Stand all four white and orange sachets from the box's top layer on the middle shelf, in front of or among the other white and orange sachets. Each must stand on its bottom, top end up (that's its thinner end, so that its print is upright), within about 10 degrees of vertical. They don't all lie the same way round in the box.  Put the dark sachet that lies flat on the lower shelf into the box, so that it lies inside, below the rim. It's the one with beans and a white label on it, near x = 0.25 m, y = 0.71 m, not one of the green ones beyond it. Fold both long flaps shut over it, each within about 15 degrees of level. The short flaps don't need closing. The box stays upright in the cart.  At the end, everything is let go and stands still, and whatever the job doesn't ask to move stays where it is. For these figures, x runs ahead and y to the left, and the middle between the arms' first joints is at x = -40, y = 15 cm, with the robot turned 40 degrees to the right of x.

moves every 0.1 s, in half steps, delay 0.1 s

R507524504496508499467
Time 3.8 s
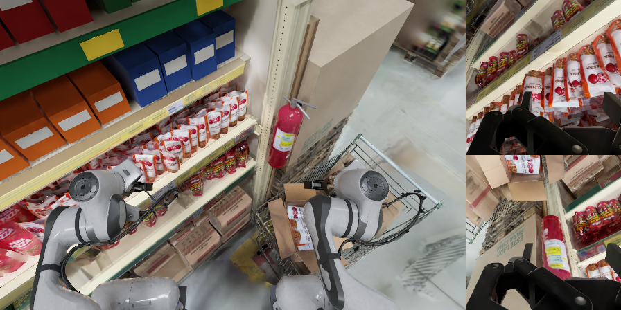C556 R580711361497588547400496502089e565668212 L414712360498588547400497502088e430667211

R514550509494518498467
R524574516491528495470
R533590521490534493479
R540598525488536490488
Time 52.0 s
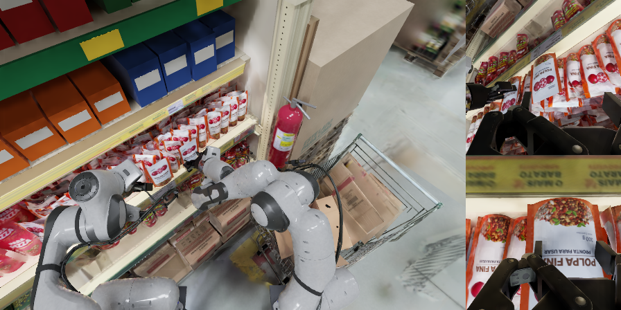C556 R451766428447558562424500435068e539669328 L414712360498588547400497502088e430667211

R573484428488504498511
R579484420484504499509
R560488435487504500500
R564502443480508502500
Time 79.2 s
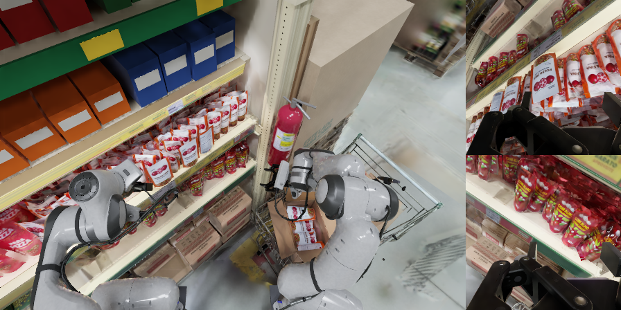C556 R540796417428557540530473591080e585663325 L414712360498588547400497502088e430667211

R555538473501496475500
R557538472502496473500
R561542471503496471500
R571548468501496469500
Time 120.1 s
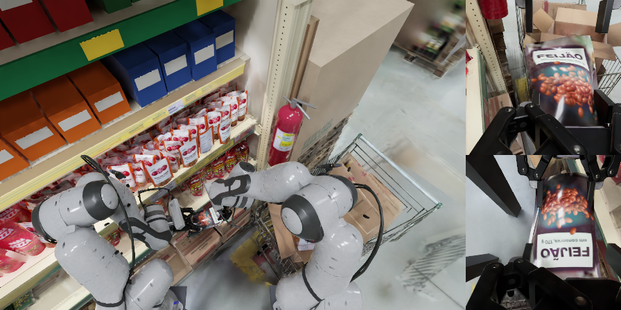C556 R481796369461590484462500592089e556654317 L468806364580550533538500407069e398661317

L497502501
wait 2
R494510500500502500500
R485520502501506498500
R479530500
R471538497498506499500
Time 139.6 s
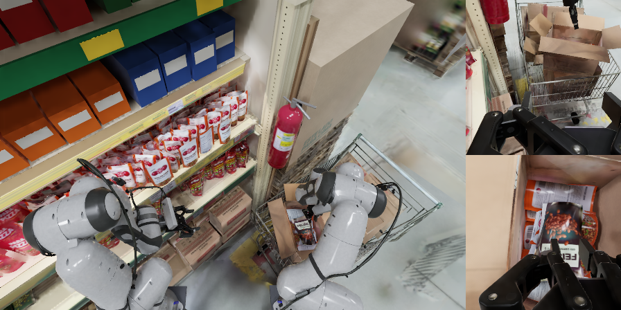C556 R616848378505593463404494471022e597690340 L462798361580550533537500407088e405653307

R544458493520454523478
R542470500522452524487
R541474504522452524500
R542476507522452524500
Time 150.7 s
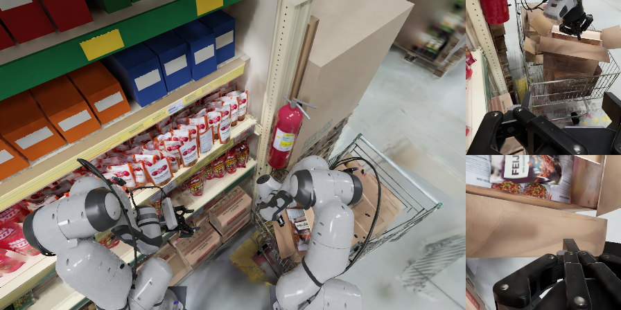C556 R567840368538587468522458412000e570679342 L462798361580550533537500407088e405653307

R431558499495498475500
R432574497496502480500
R451566502497504484500
R461580505497504489500
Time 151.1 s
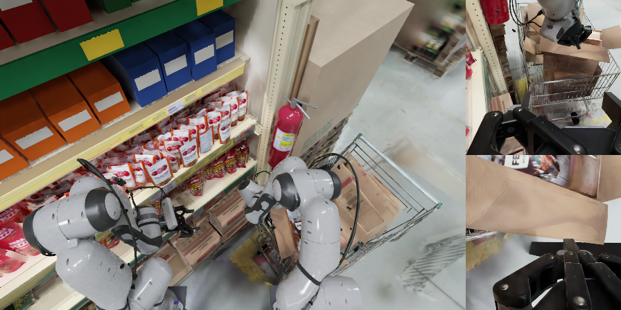C556 R557845366549581469521454414000e558685345 L462798361580550533537500407088e405653307

R466590508499506491500
R470596509500506494500
R500598513500506494500
R528596517500504494500
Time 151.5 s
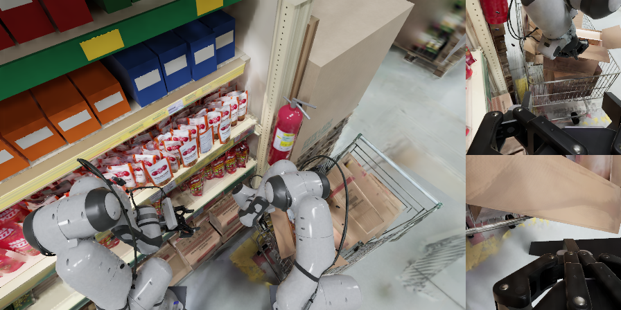C556 R552854365551580468520453414000e554694348 L462798361580550533537500407088e405653307

R531576520501504496500
R550552526
R562532530
R566496531
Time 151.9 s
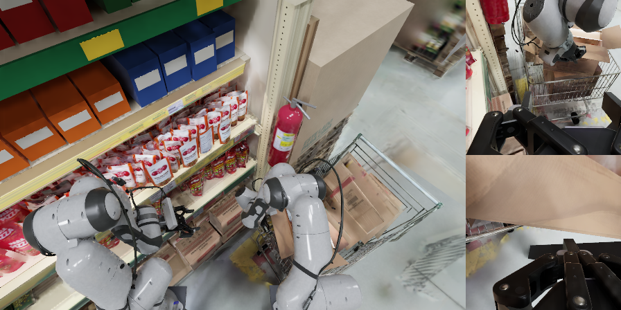C556 R559863366552578466517452414000e555701351 L462798361580550533537500407088e405653307

R564470529
R557444524
R555424519
R558412516
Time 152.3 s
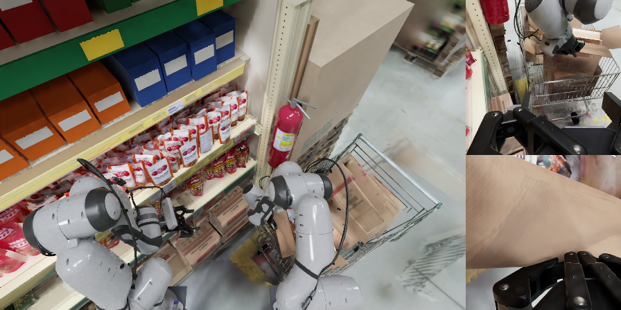C556 R566859368551579466516452414000e559699350 L462798361580550533537500407088e405653307

R562406515
R574416513505496506500
R578426512507496513500
R585444510512494521500
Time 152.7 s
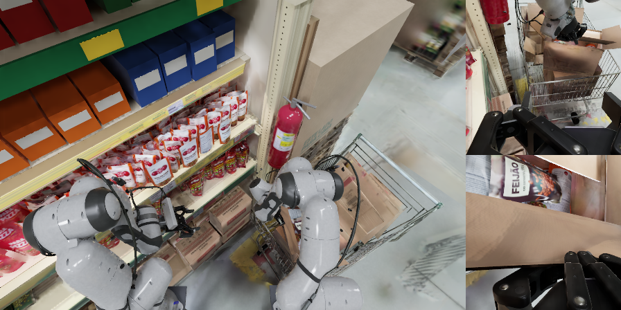C556 R575848371551580467517453413000e564688347 L462798361580550533537500407088e405653307

R591458512516494528500
R589480509516494530500
R583498509516494530500
R570518509514494528500
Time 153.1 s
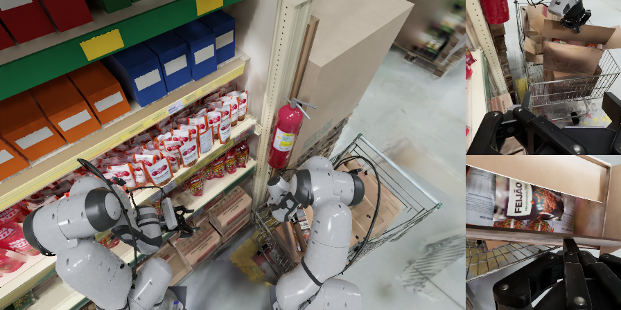C556 R589842373541588474525462411000e574680342 L462798361580550533537500407088e405653307

R553532510514494523500
R534532511511494518500
R521540513507496513500
R512544514505496510500
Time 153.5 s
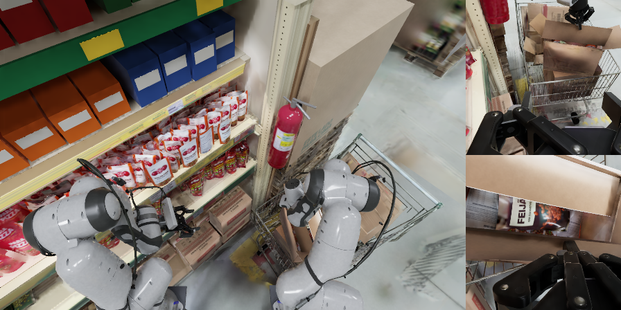C556 R598844373531593480530471409000e583679340 L462798361580550533537500407088e405653307

R508546515504496508500
R507542519505496506500
R508542521
R508540521
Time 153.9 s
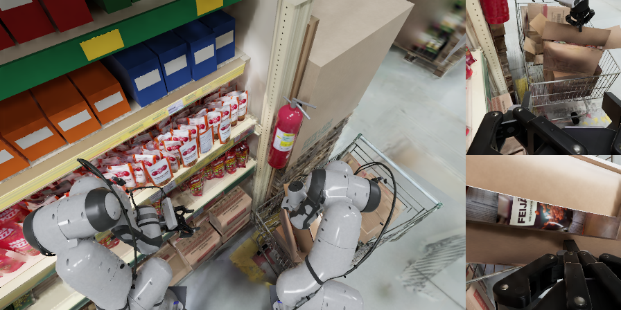C556 R599848372528594482532473409000e585681341 L462798361580550533537500407088e405653307

R508540521
R508542521
R506542521
R506536521
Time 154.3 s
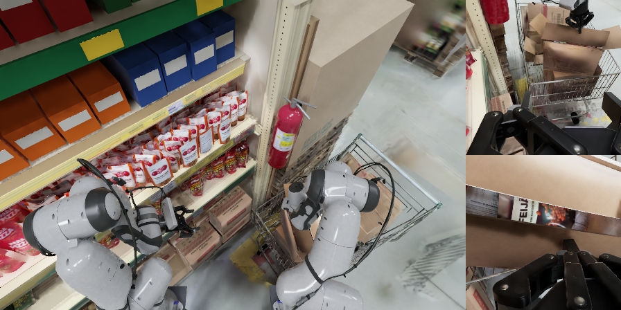C556 R599851372528594482532473409000e586684342 L462798361580550533537500407088e405653307

R504530520
R504526520
R504522520
R504520520
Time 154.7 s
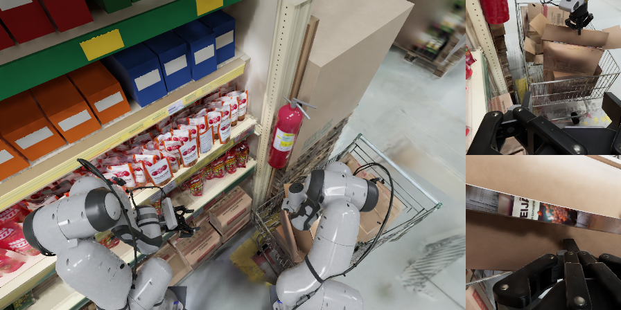C556 R599852372528594482533473409000e586685343 L462798361580550533537500407088e405653307

R504520520
R503518518
R503514511
R500508508
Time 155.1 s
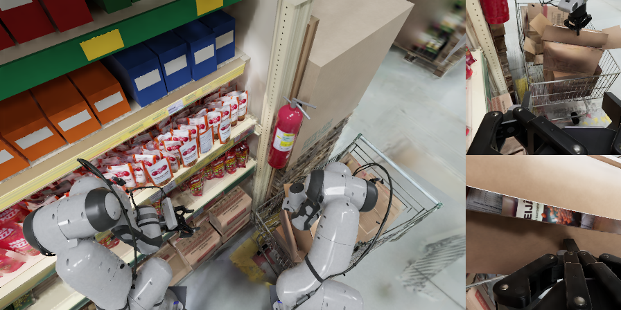C556 R600854374527595483533474409000e586687344 L462798361580550533537500407088e405653307

R499502504
hold
R498496499
R501496498
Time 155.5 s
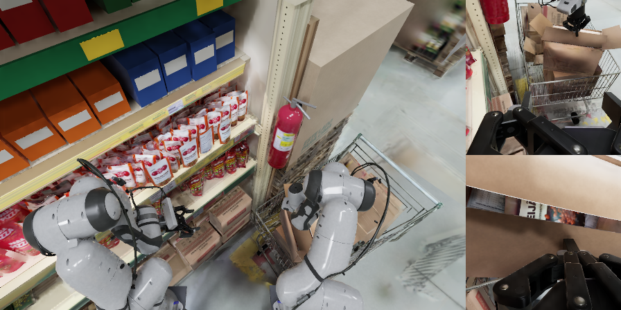C556 R600855375528595483533474409000e585688344 L462798361580550533537500407088e405653307

R501496496
R501496496
R501496498
R499496497
R499496497
R499496497
R499496497
R499496497
R499496497
R499496497
R499496497
R499496497
R501474498
R500452500
R498416499500500500540
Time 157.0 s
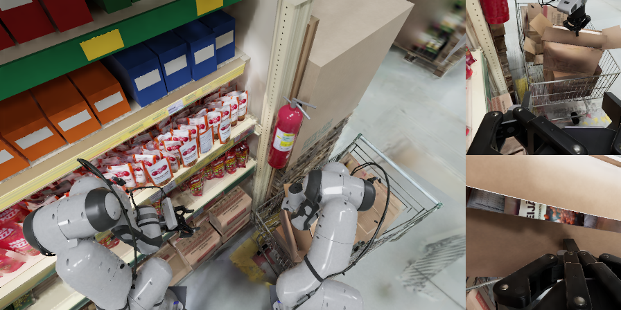C556 R600854375528595484533475409000e585687343 L462798361580550533537500407088e405653307

R496386499498500499540
R495362494496500501540
R496350492496500501540
R495350488494500500540
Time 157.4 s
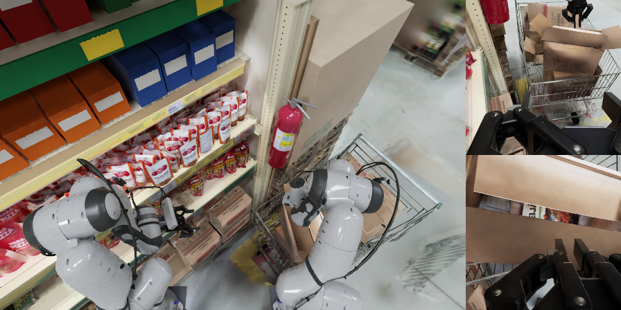C556 R599840377528595485532476408024e585676337 L462798361580550533537500407088e405653307

R497354484494500500540
R495380482494498500540
R495404482493498502540
R497442482493498502535
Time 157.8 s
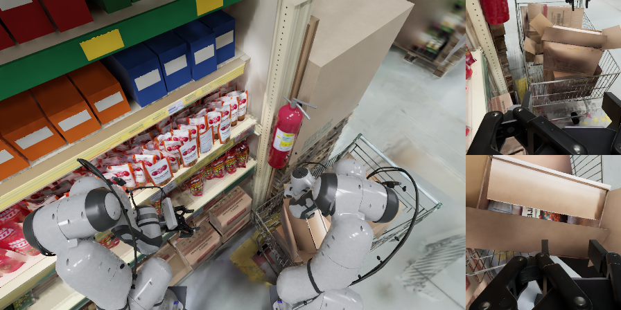C556 R598821378529595486532477408058e583662325 L462798361580550533537500407088e405653307

R499470483493498502526
R498490485493500502518
R500500487492500504509
R499502491492500504500
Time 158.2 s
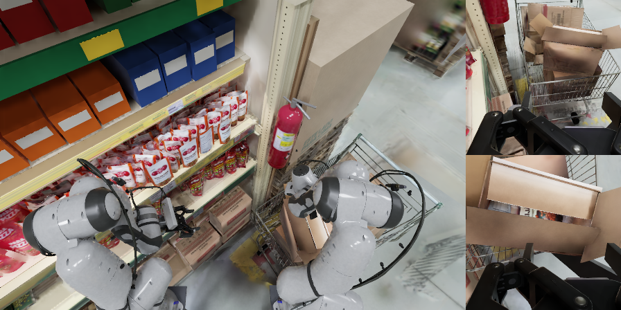C556 R598815377529595486532476408088e581657320 L462798361580550533537500407088e405653307

R500500494492500504500
hold
hold
R502500507
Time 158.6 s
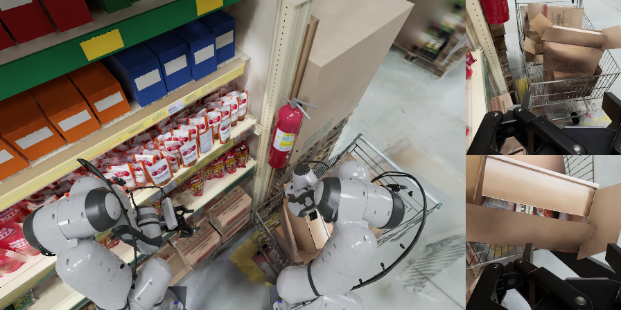C556 R597815375527595483532474409089e582657320 L462798361580550533537500407088e405653307

R502500507
R500500506
R501502504
hold
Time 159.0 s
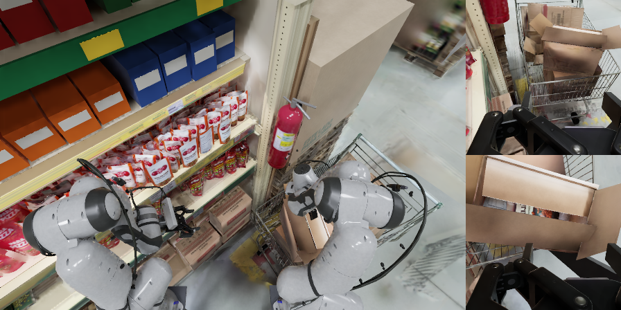C556 R598815376528595483533474409089e582657320 L462798361580550533537500407088e405653307

R500504500
R500504500
R500504500
R500504500
R500504500
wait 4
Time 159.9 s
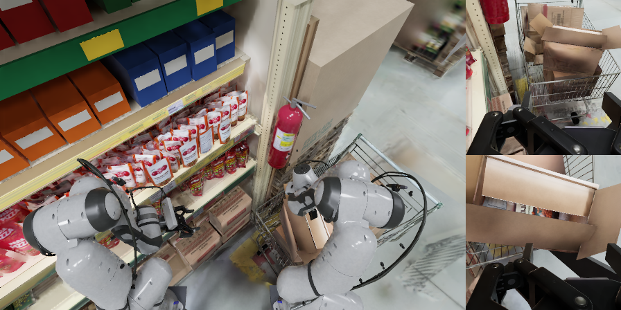C556 R598815376527595482533474409089e582658320 L462798361580550533537500407088e405653307

hold
hold
hold
hold
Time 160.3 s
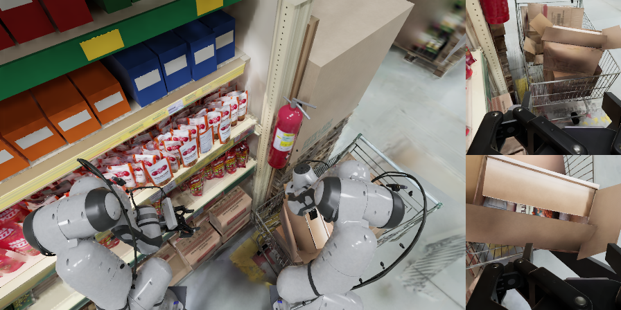C556 R598815376527595483533474409089e582658320 L462798361580550533537500407088e405653307

hold
hold
hold
hold
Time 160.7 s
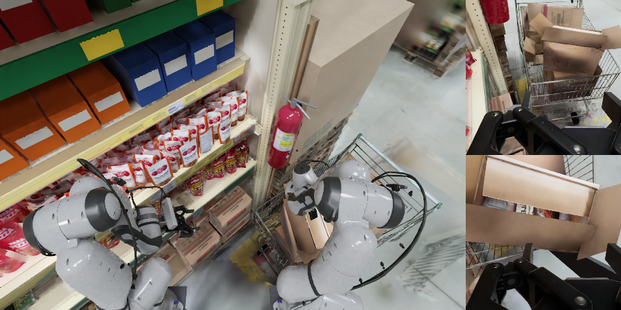C556 R598815376527595483533474409089e582658320 L462798361580550533537500407088e405653307

hold
hold
hold
hold
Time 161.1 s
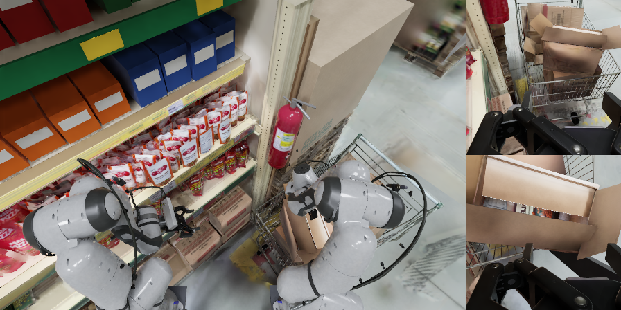C556 R598815376527595483533474409089e582658320 L462798361580550533537500407088e405653307

done
